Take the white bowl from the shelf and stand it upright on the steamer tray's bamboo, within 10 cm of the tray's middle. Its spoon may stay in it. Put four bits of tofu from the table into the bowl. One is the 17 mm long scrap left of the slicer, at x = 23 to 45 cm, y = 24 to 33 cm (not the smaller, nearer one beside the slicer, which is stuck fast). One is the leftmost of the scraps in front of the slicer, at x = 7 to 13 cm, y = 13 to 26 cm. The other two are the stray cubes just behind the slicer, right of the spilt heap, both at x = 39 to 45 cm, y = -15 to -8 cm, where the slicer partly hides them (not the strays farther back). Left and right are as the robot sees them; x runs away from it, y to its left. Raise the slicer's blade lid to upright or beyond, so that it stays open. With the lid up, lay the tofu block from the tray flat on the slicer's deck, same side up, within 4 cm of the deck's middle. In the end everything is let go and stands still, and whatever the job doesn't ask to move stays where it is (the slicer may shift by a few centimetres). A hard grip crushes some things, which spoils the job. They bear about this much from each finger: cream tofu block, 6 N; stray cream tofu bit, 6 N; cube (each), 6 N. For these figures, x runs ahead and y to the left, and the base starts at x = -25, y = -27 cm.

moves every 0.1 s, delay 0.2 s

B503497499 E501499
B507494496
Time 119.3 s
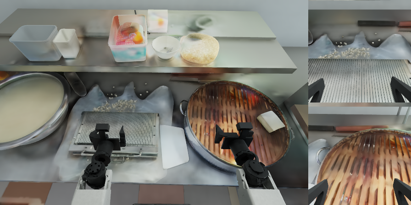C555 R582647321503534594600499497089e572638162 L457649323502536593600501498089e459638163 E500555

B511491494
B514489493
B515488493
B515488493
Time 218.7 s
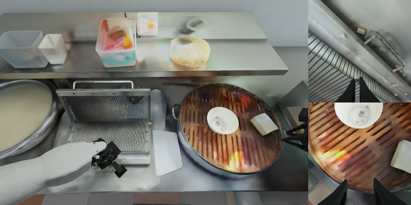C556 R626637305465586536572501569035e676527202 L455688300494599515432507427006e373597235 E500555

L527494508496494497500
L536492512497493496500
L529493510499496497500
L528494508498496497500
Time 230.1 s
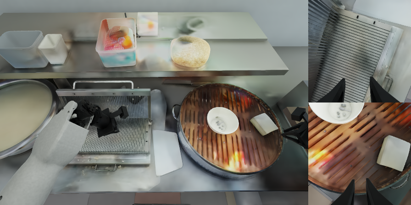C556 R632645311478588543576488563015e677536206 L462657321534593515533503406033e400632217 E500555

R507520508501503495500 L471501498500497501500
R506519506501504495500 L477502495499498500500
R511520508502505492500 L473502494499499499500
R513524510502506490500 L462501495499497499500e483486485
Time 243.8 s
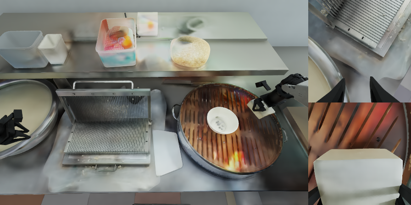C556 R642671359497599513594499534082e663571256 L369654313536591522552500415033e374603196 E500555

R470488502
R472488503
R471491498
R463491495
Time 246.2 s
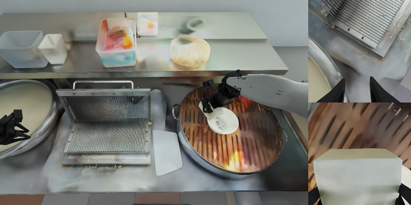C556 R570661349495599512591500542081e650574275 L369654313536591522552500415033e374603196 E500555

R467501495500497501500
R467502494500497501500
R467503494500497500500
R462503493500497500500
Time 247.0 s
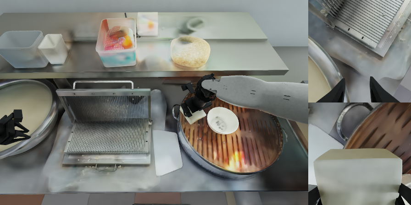C556 R548661346494599512588500547081e639578285 L369654313536591522552500415033e374603196 E500555

R469501495500497501500e481497516
R469502494500497500500e480497516
R468499497501497500500
R461499497501497500500
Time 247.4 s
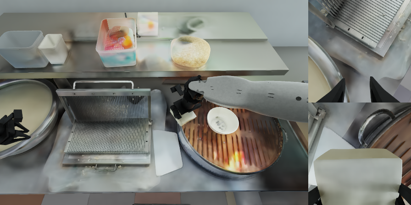C556 R535662344494599511587500550081e630579291 L369654313536591522552500415033e374603196 E500555

R467499495
R467500495500497500500
R467501496500497500500
R462501496
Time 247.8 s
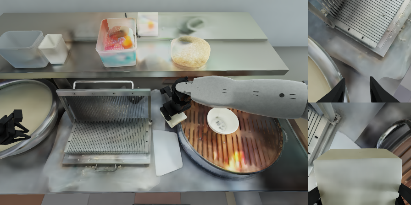C556 R524661343493599511585500552081e623579296 L369654313536591522552500415033e374603196 E500555

R469501494e477496513
R468501493500497501500e475496513
R466499497501496500500
R462499497501497500500
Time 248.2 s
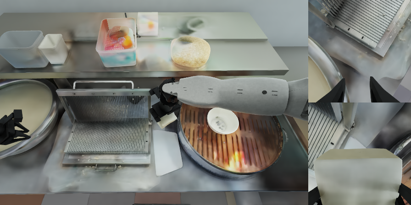C556 R511662340493599511584500555081e613580301 L369654313536591522552500415033e374603196 E500555

R469500495
R467500493499497501500
R466502495500497500500
R462504495501497499500
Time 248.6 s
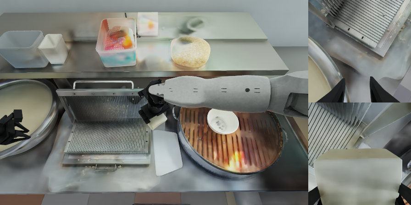C556 R499661339492599511582500558081e603580305 L369654313536591522552500415033e374603196 E500555

R469503492500497500500
R468506491499497501500
R467509494499497501500
R464512495500496500500
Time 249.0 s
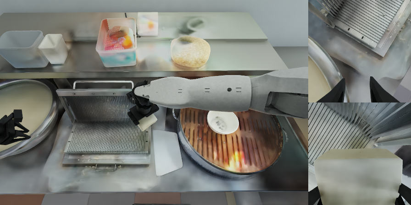C556 R487662338492599511580499560081e592581307 L369654313536591522552500415033e374603196 E500555

R471508493500496500500
R470511489499496501500
R469516493500496500500
R467520495501496499500
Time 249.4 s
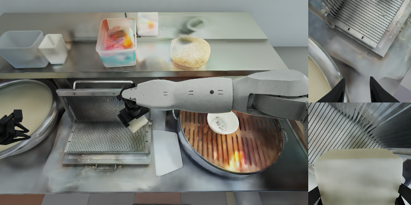C556 R476665337491599510577500563081e582584308 L369654313536591522552500415033e374603196 E500555

R473514491500496500500
R471514488499496501500
R469517492499496500500
R467520496500496499500
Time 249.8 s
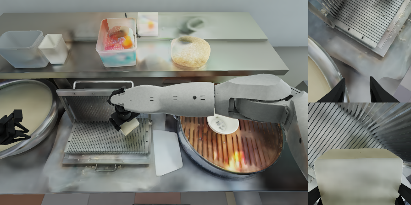C556 R467670336491599511575500566081e573587307 L369654313536591522552500415033e374603196 E500555

R473514491500496500500e474517491
R471515488499496500500e474520488
R470521491499496500500
R470527493500496500500
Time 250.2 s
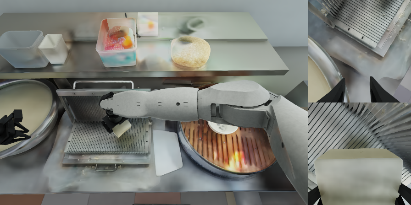C556 R455675335490599510572500570081e561592304 L369654313536591522552500415033e374603196 E500555

R470526491500497500500
R473523492499497500500e469519483
R478522494e474519483
R487515494
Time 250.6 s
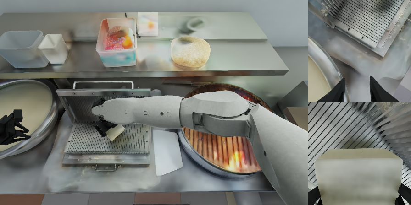C556 R447683335491599511570499572081e552597301 L369654313536591522552500415033e374603196 E500555

R493516493
R494513498
R495513499
R495512496e493512490
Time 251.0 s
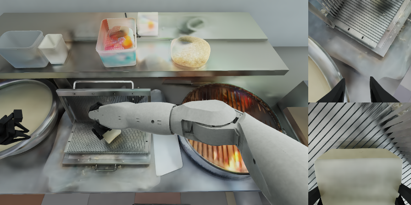C556 R443690335491599510569499572081e545602296 L369654313536591522552500415033e374603196 E500555

R495510495e494513489
R495509495
R497512493
R497510495
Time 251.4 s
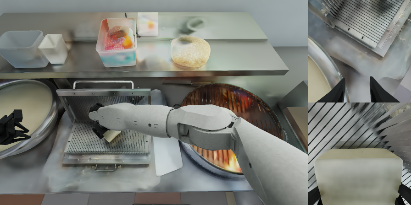C556 R442693336491599510570499572081e543604294 L369654313536591522552500415033e374603196 E500555

R496508497
R497506496500499500509e497508494
R497504496501499500509e499507494
R499505495500499500506
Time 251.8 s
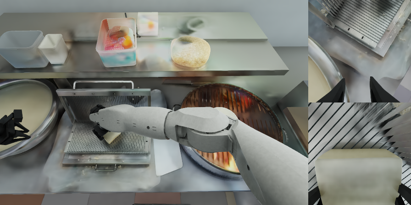C556 R441694336491599510569499572084e541605293 L369654313536591522552500415033e374603196 E500555

R501506495
R501506495
R501505495
R501504495
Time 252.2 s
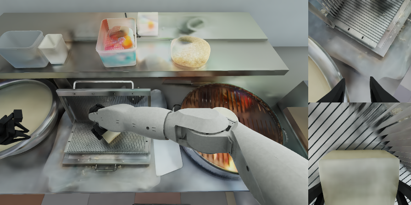C556 R440694336490599511569499572089e541606292 L369654313536591522552500415033e374603196 E500555

R500503497
R499502497
R499501498
hold
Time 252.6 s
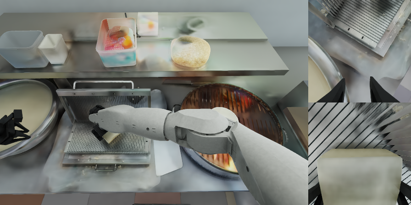C556 R441695336491599511569498573089e541606292 L369654313536591522552500415033e374603196 E500555

hold
hold
R500491499
R500481499
R502473500
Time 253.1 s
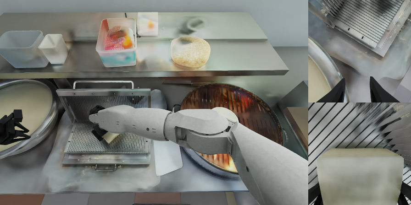C556 R441695335491599511569498573089e542606292 L369654313536591522552500415033e374603196 E500555

R506469504
R512464507
R518460510
R515474511e518482516
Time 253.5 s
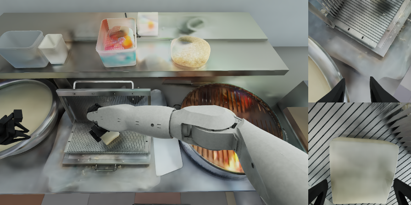C556 R442685331490599508568501573089e547603296 L369654313536591522552500415033e374603196 E500555

R509490510e507488509
R503497508
R499498503
R499499502
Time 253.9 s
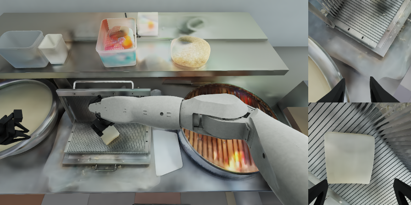C556 R446678335490599510568499573089e552599300 L369654313536591522552500415033e374603196 E500555

R499499502
R500499502
hold
R501499502
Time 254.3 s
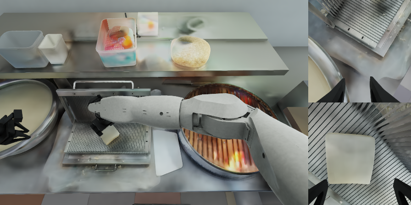C556 R445678334490599510568499573089e552598300 L369654313536591522552500415033e374603196 E500555

hold
hold
hold
hold
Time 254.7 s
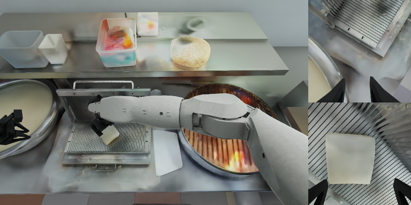C556 R445678334490599510568499573089e552598300 L369654313536591522552500415033e374603196 E500555

hold
hold
hold
hold
